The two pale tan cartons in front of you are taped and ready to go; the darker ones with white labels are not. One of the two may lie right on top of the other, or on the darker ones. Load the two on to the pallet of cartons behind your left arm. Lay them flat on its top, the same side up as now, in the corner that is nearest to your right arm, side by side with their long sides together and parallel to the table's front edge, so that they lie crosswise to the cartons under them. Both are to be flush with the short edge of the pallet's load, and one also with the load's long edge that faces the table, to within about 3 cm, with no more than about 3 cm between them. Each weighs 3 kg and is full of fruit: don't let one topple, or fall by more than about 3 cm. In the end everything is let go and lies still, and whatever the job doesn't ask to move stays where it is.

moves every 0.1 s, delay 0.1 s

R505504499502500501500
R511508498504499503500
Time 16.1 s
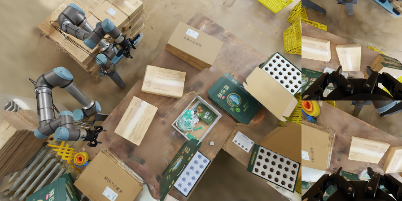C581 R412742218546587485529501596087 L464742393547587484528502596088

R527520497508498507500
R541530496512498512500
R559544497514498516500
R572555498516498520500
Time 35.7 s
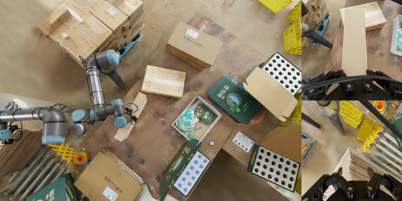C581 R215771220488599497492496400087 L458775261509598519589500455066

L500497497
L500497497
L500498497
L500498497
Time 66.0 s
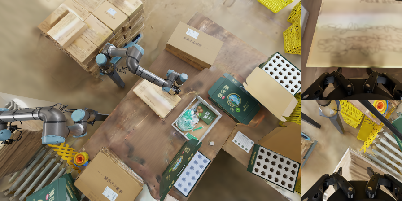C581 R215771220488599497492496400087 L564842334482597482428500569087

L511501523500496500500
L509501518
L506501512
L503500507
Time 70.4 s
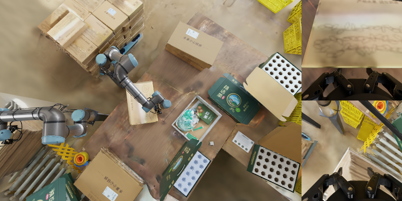C581 R215771220488599497492496400087 L516843283474597497487499599087

L451498477499514500500
L451498479499514500500
L450498480500514500500
L449498481500513501500
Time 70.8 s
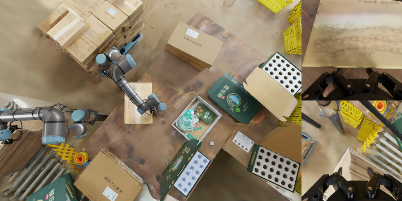C581 R215771220488599497492496400087 L505843278474597500499500600087

L449498483500513501500
L449499484500513501500
L448498485500514500500
L448498487500514500500
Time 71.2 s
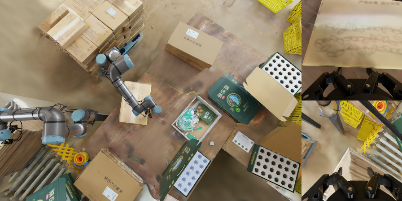C581 R215771220488599497492496400087 L494842274474597503509499600087

L447498488500514500500
L448498490500514500500
L448499492500513500500
L451499494500512500500
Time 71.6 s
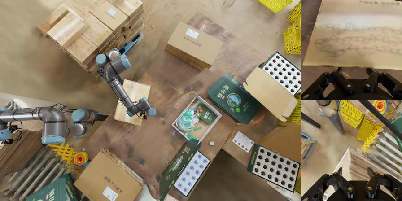C581 R215771220488599497492496400087 L482842271475597506521499598087

L453499495500512500500
L459499496500510500500
L465499497500509501500
L471498498500507501500
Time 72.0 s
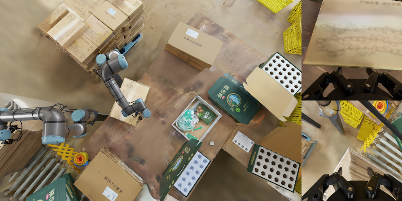C581 R215771220488599497492496400087 L471842270476597508530499595087

L476498499500506501500
L481498499500504500500
L485499499499503500500
L493499498
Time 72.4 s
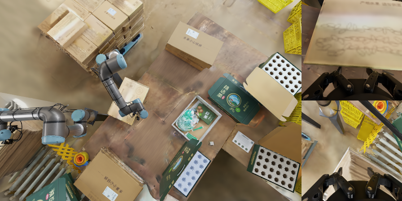C581 R215771220488599497492496400087 L466842270476597510535499594087

L500499496
L511499493
L520499489
L523499489
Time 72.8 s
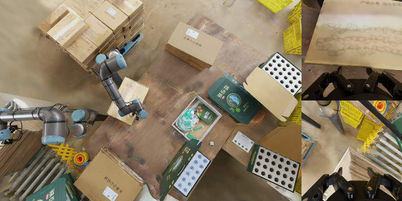C581 R215771220488599497492496400087 L466842269476597509536500593087

L523500490
L516500493
L510500495
L505500497
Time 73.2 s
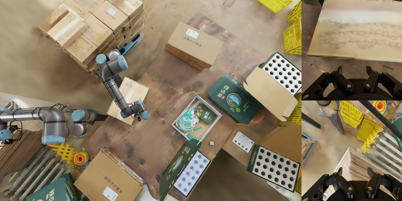C581 R215771220488599497492496400087 L471842266476597509536500593087

L503500498
hold
hold
hold
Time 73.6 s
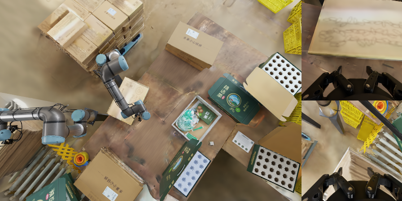C581 R215771220488599497492496400087 L472842266476597509536500593087

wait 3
L501493500500501498500
L503485500500501497500
L505464500501503491500
L506443499501504486500
L490426505504507480500
